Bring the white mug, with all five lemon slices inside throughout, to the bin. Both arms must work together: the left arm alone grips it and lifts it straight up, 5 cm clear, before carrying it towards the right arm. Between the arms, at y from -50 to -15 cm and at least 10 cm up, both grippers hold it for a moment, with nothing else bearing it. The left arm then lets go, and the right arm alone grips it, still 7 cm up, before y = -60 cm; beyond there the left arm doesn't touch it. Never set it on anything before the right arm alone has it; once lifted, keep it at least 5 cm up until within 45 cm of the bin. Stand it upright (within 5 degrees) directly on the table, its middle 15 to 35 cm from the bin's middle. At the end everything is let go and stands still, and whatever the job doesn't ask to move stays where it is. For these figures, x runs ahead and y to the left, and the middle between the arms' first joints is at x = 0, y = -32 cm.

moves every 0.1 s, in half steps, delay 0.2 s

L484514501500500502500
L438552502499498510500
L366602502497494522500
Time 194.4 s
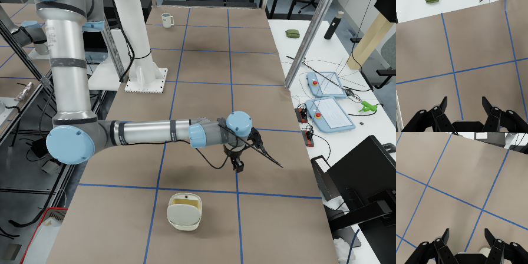C554 R530697357505599511536509407088 L553692728501600501474501403088

L282648506498492536500
L306628505498492532500
L242642515500490542500
L300602513500492532500
L235608525502490542500
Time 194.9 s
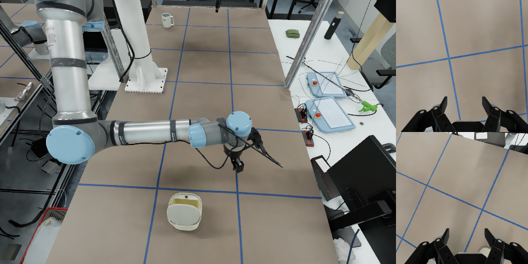C554 R530697357505599511536509407088 L532707729489599500477498403088

L295576522502492532500
L230574535506490542500
L291550528506492532500
L238540543508490540500
L300524533508492530500
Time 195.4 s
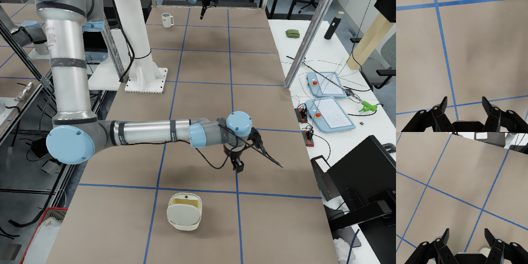C554 R530697357505599511536509407088 L497722732470595500483495402088

L260508548510490535500
L251490554512490537500
L300486545510492531500
L312476545510494529500
L358474536509496524500
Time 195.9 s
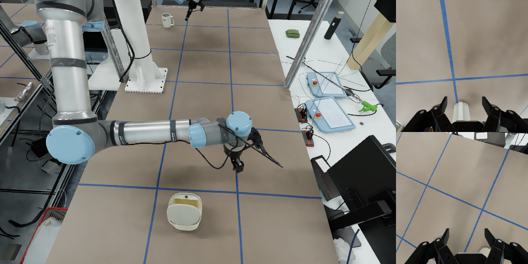C554 R530697357505599511536509407088 L462726738453588502489497401088

L401480526507496516500
L439486515505498510500
L466492508
L484494503
L492496500
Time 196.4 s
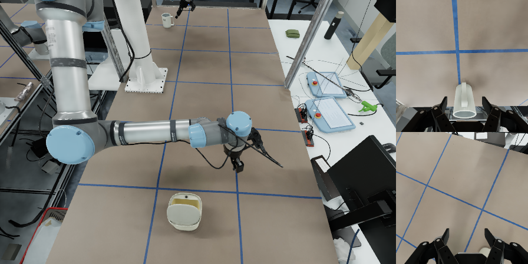C554 R530697357505599511536509407088 L442723743443582505491500400088

hold
hold
hold
hold
hold
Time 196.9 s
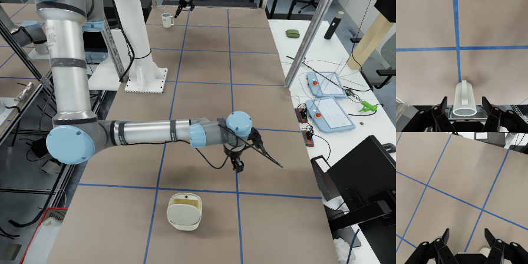C554 R530697357505599511536509407088 L440722744443582505491500400088

L494510500500500500460
L488520501500498500460
L484524501500498500460
L478530503
L474534501500498500460
L476534501500498500471
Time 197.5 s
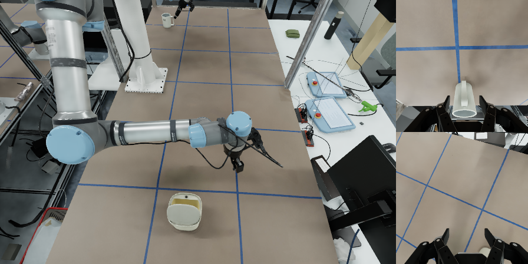C554 R530697357505599511536509407088 L439724743443582505492500400069

L474534501500498500485
L476532501500498500485
L478528501500498500490
L482522503
L488516503500500500468
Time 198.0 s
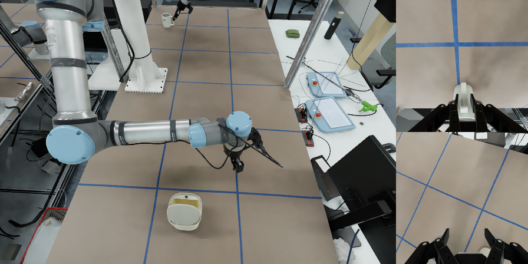C554 R530697357505599511536509407088 L436729743443582504493500400033

L492510502500500500468
L496506502500500500469
L498504502500500500470
L498502502500500500481
L498502502500500500482
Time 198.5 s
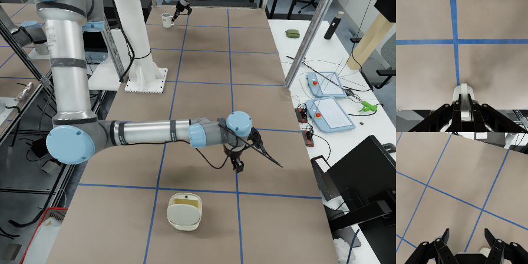C554 R530697357505599511536509407088 L434731743443582504493500400019

L498502502500500500482
hold
L498488502
L500472504
L500434502
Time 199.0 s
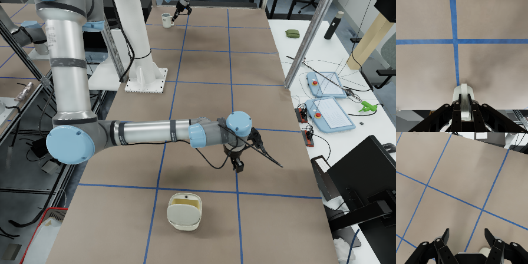C554 R530697357505599511536509407088 L434731743443582504493500400019

L500400502
L500374500
L500356500
L498348500
L498344500
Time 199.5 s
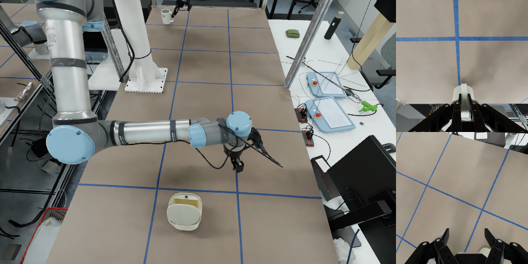C554 R530697357505599511536509407088 L434721744443582504493500400019

L496380500
L496416500
L496452500
L498476500
L498488500
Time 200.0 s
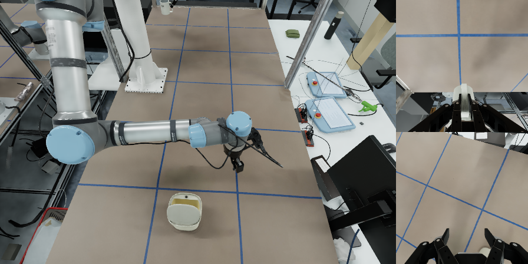C554 R530697357505599511536509407088 L434701744443582504493500400019

L500494500
hold
hold
hold
hold
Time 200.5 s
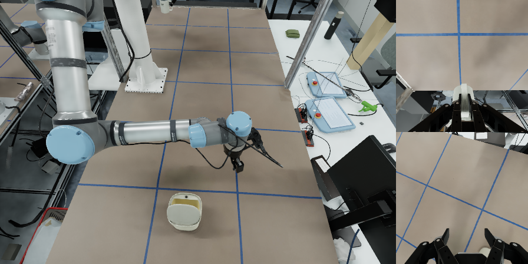C554 R530697357505599511536509407088 L434699744443582504493500400019

hold
L506504498
L519510487502498498490
L542516472502494496490
L573524450502490494490
L604530426504484492490
L633536400503480488490
L657538373503476488490
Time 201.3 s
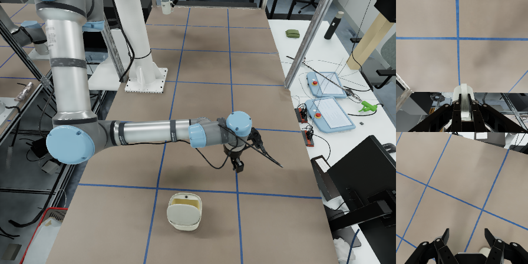C554 R530697357505599511536509407088 L438700741444583503495501400019

L679538344503472486490
L694534313503468486490
L652524347501474488490
L656518325499472490490
L663508300499470490490
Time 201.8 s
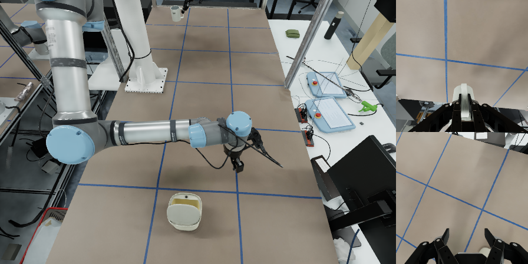C554 R530697357505599511536509407088 L462706721450587498508502400019

L629504336500476492490
L641496302498472494490
L645484269498468494490
L613484309496474496490
L619470275496470498490
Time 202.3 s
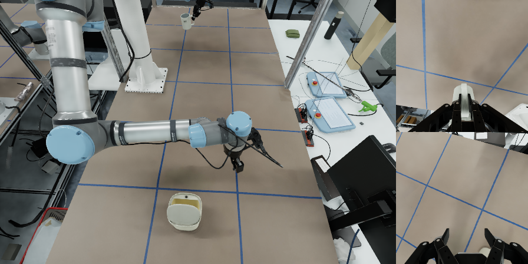C554 R530697357505599511536509407088 L484707695455589491522502403019

L618456247494468498490
L592460294496474500490
L593444262494470502490
L585428241494468504490
L564440290494474504490
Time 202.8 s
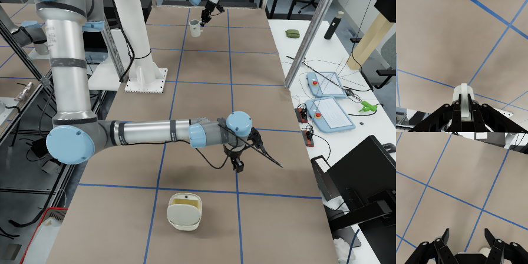C554 R530697357505599511536509407088 L502703661459589483537499407019

L561422266494472506490
L550408253494472508490
L537424302494478506490
L530410286494478508490
L520400281495478510490
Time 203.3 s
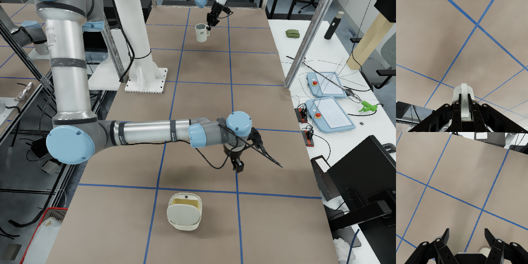C554 R530697357505599511536509407088 L513692626460588474551497414019

L511388271495476512490
L506408319495482510490
L498406328495482510490
L491410344497484510490
L488412354497486510490
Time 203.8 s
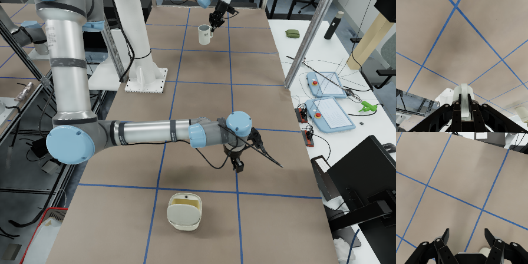C554 R530697357505599511536509407088 L516678595459585467560498420019

L487420373497488510490
L489438404498490508490
L490458436498494506490
L494476462
L497488480
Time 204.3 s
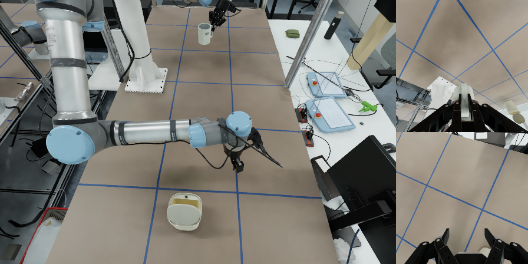C554 R530697357505599511536509407088 L515666575458582462566500425019

L497494488
L498496494
L498498496
hold
hold
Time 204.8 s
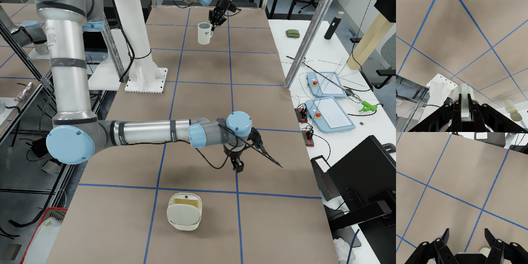C554 R530697357505599511536509407088 L514664571457582462567500426019

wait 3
R507498510500496500500
R524496537498486500500
R553490581494472500500
R582482640490452501500
R608474704486432501500
R590478677490442501500
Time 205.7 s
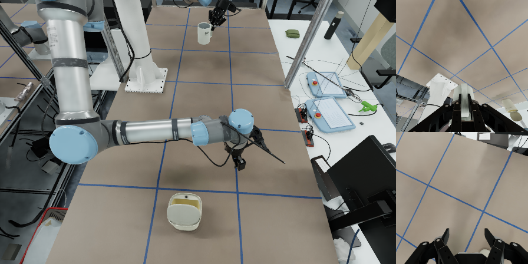C554 R533697361504599511540508409088 L514664571457582462567500425019

R595472729488428501500
R592466783488414501500
R572472738490428501500
R563462801488412501500
R539470728492434500500
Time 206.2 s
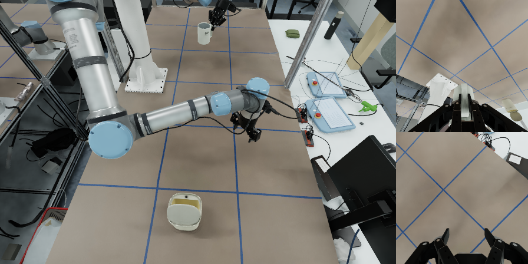C554 R547693392501600505569503428088 L514664571457582462567500425019

R527458795490416503500
R513466728494436502500
R495452801492416502500
R489462733496434502500
R463442803496414502500
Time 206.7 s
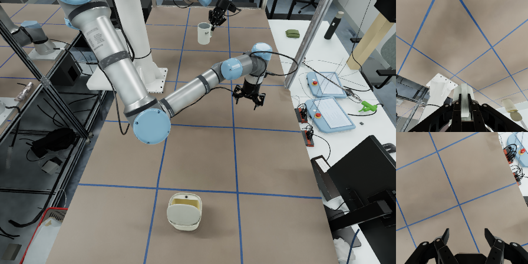C554 R554688431499600501592501460088 L514664571457582462567500425019

R463454734496432500500
R431432796496414500500
R441444728498434500500
R406422780498416500500
R422436713500434502500
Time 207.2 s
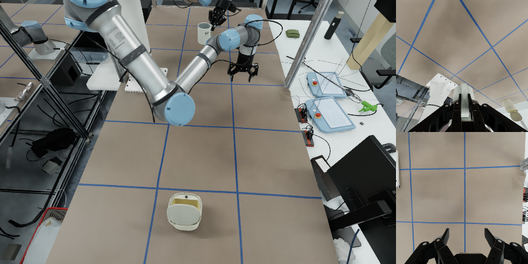C554 R550681471498600497600502499088 L514664571457582462567500425019

R384412755500418502500
R407430694500438502500
R373406726502422500500
R399426668502442500500
R369404692504428500500
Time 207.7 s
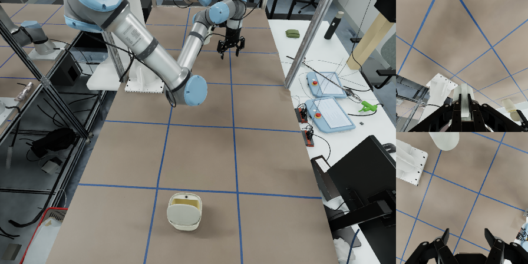C554 R537670507499600496593503536088 L514664571457582462567500425019

R349388697504422500500
R375406657504436500500
R365398654504434500500
R369400634504440500500
R378406617504444500500
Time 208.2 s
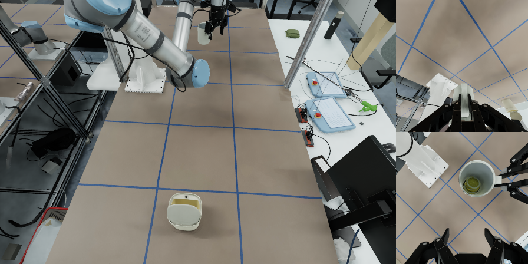C554 R518656535500600498574502567088 L514664571457582462567500425019

R401422590504456500500
R431446560504470500500
R458466534502482500500
R477482519502490500500
R489490511
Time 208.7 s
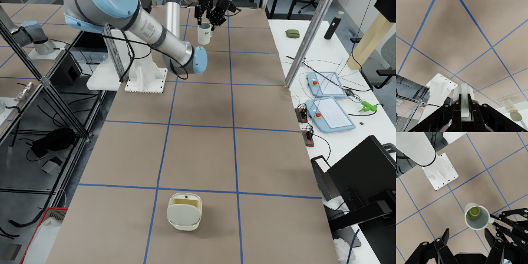C554 R502644551500600499555500584088 L514664571457582462567500425019

R494494506
R496496504
R498496502
hold
hold
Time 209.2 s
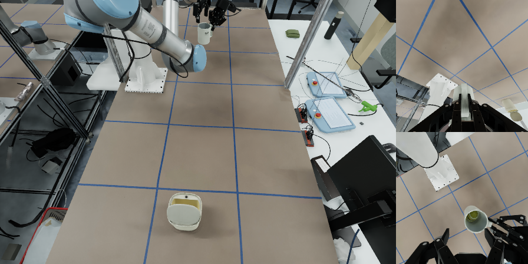C554 R500642553500600500552500585088 L514664571457582462567500425019

hold
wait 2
R500514498500500500460
R500526498500500500460
R498536498500500500460
R498540498
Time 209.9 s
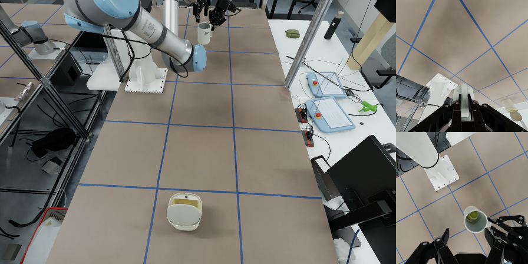C554 R500642553500600500552500586088 L514664571457582462567500425019

R496542498500500500460
R496542498500500500471
R498540496500500500486
R498538496500500500487
R498536496500502500491
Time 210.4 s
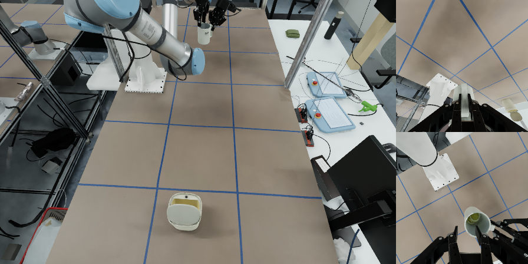C554 R499647553500600500551500586046 L514664571457582462567500425019

R498532498
R498530498498502500495
R498526498498500500495
R500526498498500500495
R500524498
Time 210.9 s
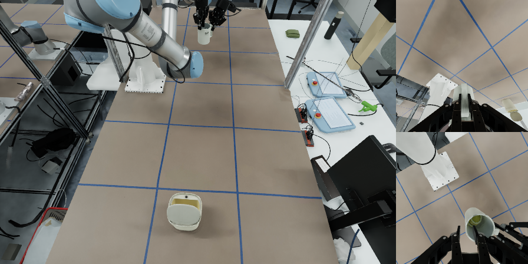C554 R499652553500600500552499586035 L514664571457582462567500425019

R500524498
R500522498
R500520498
R502520498
R502518500
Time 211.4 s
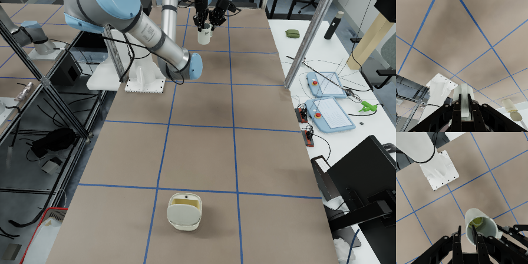C554 R499655553500600500552500586030 L514664571457582462567500425019

R502516500500500502495
R500516500500500502495
R500514498500500502495
R500514498
R500514498
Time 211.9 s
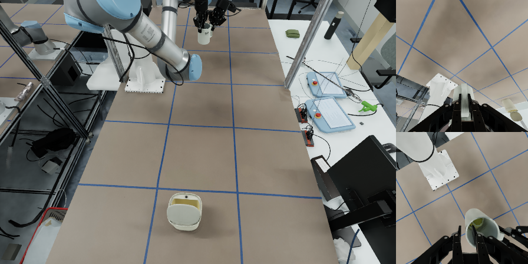C554 R499657553500600500552500586029 L514664571457582462567500425019

R500514498
R500514498
R500514498
R500514498500500500493
R500514498500500500493
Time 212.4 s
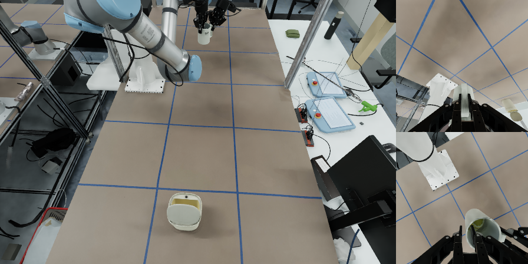C554 R499658553500600500551500586025 L514664571457582462567500425019

R500512498500502500493
R500510500500502500475
R500506500500502500478
R500506500498500500482
R500504498498500500482
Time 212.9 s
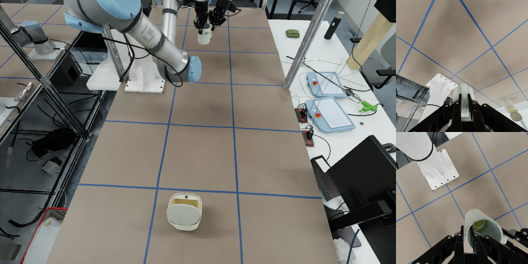C554 R499659553500600501552500586018 L514664571457582462567500425019

R500504498498500500489
R500504498498500500494
R500504498500500500494
R500502498500500500494
R500502498
R498502498
R498502498
R498502498
R498502500
R500502500
hold
L502500500500500500527
L502500500500500500527
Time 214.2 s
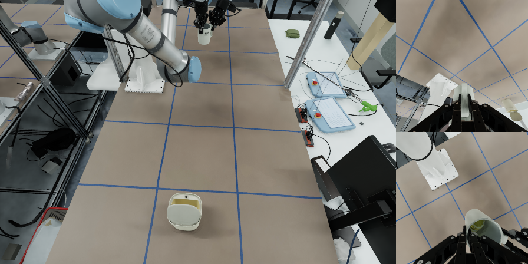C554 R499659553501600501552499586007 L514664571457582462567500425019

L502500500500500500527
L502500500500500500527
L506488506500500500521
L513476511500500500506
L527448524
